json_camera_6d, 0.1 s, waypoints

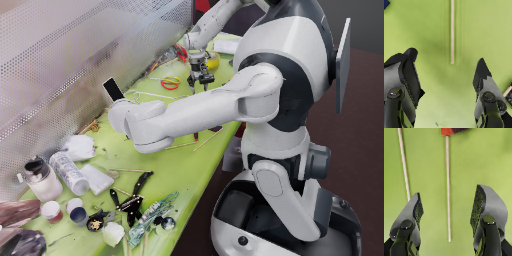R 35 -176 1460, 9 90 43, -97 18 -18, 59. L -148 55 1229, 34 39 86, 30 82 -49, 59. Camera 1010, 0 -69 -72
{"right": {"position": [0.035, -0.176, 1.460], "rotation": [0.244, 0.397, -0.885, -0.966, 0.183, -0.184], "gripper": 0.059}, "left": {"position": [-0.148, 0.055, 1.229], "rotation": [0.892, -0.423, -0.160, 0.300, 0.818, -0.491], "gripper": 0.059}}

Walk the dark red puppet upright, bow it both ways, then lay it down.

{"right": {"position": [0.036, -0.182, 1.461], "rotation": [0.248, 0.405, -0.880, -0.964, 0.197, -0.181], "gripper": 0.060}, "left": {"position": [-0.154, 0.056, 1.222], "rotation": [0.896, -0.419, -0.148, 0.301, 0.818, -0.490], "gripper": 0.060}}
